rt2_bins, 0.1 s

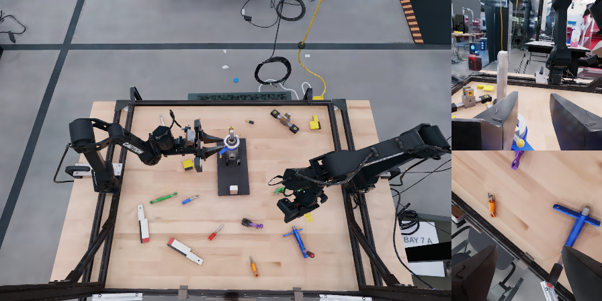R -142 -197 144, -49 28 -82, 38 -78 -50, 53. L 101 37 169, 6 -100 3, -100 -6 3, 24. Camera -300 -2 1023, 40 2 -92, 1 -100 -2

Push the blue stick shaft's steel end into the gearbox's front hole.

0 121 118 125 115 133 113 87 128 128 128 128 128 128 175
